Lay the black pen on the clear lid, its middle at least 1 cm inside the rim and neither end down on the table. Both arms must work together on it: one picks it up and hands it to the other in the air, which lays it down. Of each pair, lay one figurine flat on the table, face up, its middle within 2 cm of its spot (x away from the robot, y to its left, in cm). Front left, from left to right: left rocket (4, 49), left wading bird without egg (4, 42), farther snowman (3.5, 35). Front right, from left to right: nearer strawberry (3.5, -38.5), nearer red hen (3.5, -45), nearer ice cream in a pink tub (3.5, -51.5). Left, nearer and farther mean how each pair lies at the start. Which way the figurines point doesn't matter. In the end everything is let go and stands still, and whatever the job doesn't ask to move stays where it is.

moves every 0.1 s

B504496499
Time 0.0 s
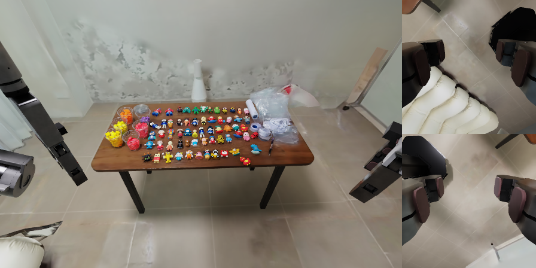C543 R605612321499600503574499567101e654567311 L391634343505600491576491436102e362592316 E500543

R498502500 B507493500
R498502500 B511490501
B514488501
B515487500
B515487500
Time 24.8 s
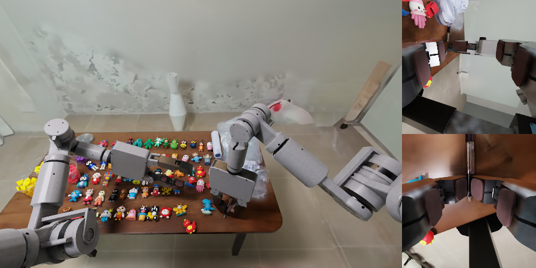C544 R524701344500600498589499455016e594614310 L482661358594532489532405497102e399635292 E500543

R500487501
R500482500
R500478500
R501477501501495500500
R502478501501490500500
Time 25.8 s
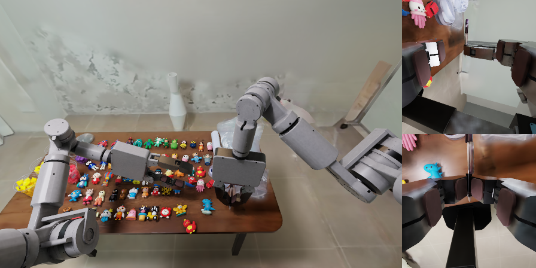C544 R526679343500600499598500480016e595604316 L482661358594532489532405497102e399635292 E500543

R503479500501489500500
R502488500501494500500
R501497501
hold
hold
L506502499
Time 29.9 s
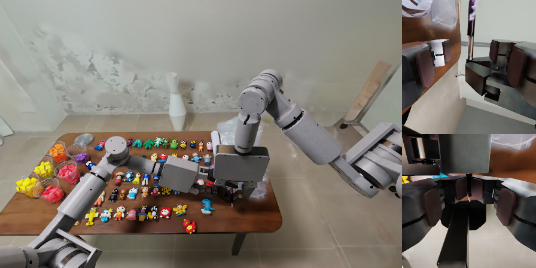C544 R526675343500600500599500488016e595601317 L527675353594531489531405497082e399640287 E500543

L510504498
L509503499
L508502499e496497505
L507502499e493497505
L505503498
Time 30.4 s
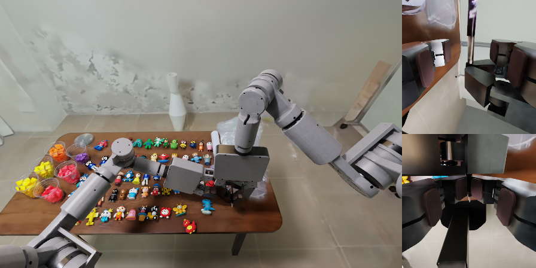C544 R526675343500600500599500488016e595601317 L531676352594531489531405497082e399639288 E500543

L504502500
L505501500500500500481
L505501499500500500481
L504501499e493497505
L504501499e492496506
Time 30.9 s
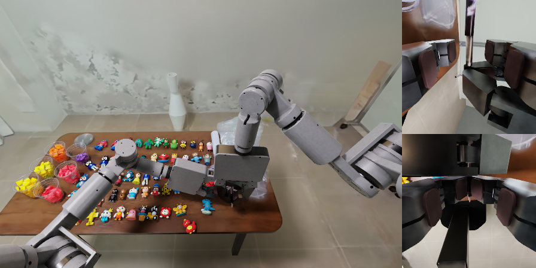C544 R526675343500600500599500488016e595601317 L534676352594531489531405497064e399639288 E500543

L503503498
L503502499
L503500500
L503500500
L503501500e495497505
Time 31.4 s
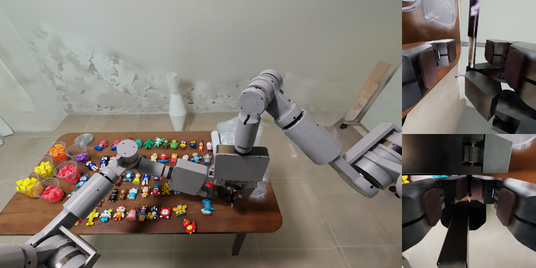C544 R526675343500600500599500488016e595601317 L536677352594531489531405497064e398639289 E500543

L502501500e493496506
L500502500
L501500500
L502500500500500500480
L503501500500500500480
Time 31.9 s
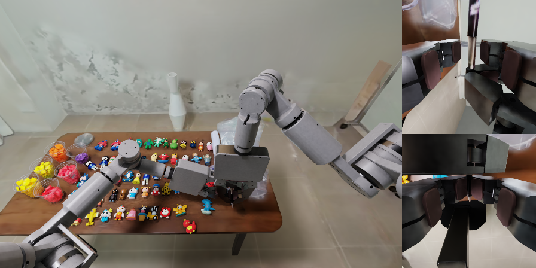C544 R526675343500600500599500488016e595601317 L536678352594531489531405497044e397638290 E500543

L502501500
Le495497504
L501500500500500500477e494496505
L501502499500501501478
L501500500500501500491
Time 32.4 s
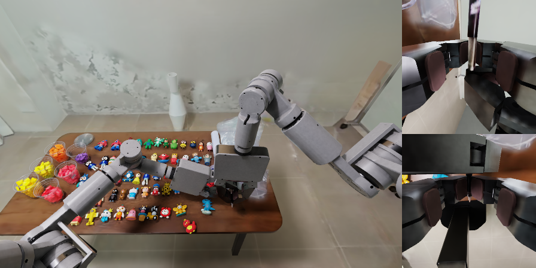C544 R526675343500600500599500488016e595601317 L537678352594532489532405497017e396637292 E500543

L499499501501500500494
hold
hold
hold
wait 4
R500500500501500508500 L499503501500500508500
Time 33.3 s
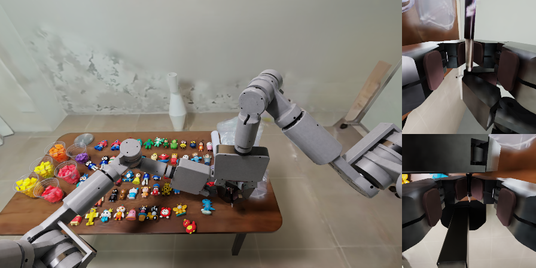C544 R526675343498600501599503489016e598603316 L537678352593534489534406497014e396636293 E500543

R500500500502500516500 L497506502501500516500
R503502501502500518500 L496505501504501518500
R504502501502500518500 L496503501504501518500
R505502500501501518500 L496502501503500518500
R505502500501501518500 L497501501503500518500
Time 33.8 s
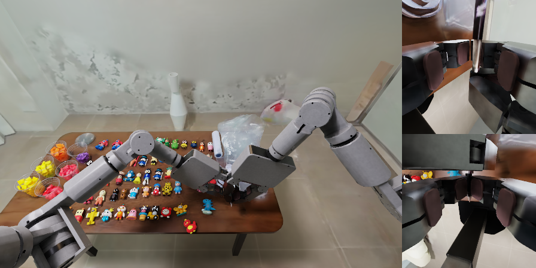C544 R526674343464593504593536490016e624616305 L534682353576564491564423494014e396628302 E500543

R505503500502501518500 L497501500503501518500
R505503499502501518500 L497500501503501518500
R506503499500501509512e533505475 L499499501502501510500
R506502498499501501512e515493496 L502497501
R504497498500500500516
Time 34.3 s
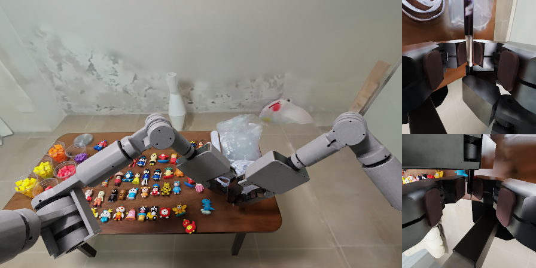C544 R527675342447584506584554490031e641622291 L534682353562578493577437491014e404619310 E500543

R504493498500500500518
R506490498500500500524
R507488498501500500523
R507489497500500500506e512488502
R507489497e513486503
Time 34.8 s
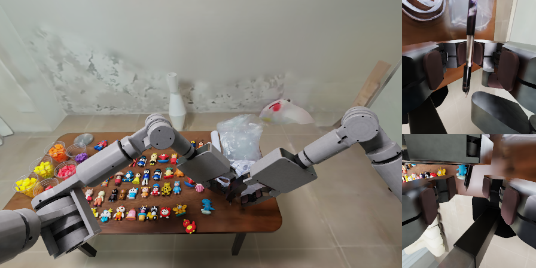C544 R530669341446584506584554490059e645619292 L534682353562578492577437491014e404618310 E500543

R509489498
R508489498
R507488498501500500540 L497498500501500503500
R507488498501500500540 L495496500501500505500
R506490498500500500515 L496495501501500505500
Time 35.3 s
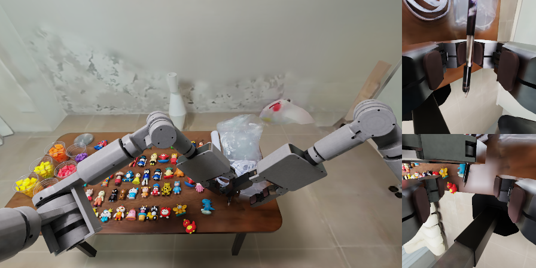C544 R534663339446584506583554490101e649614292 L532682353559581493580441491014e405616311 E500543

R506491498e511487502 L497495501501500505500
R505491498e512485502 L497495501501500505500
R506493499 L497495501500500504500
R504494499 L498497500500500503500
R503494499 L499497500501500503500
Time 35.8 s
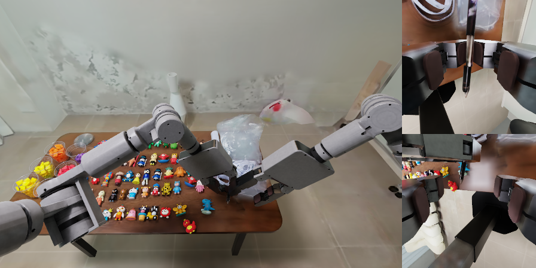C544 R536659338446584506583554490101e653610293 L530680353552585494585448490014e409611314 E500543

R503494499 L498497500
R504495500e508489500 L498497500500500502500
R503496500e509488500 L498498500500500503500
R504496499 L499497501500500503500
R503496499 L499497501
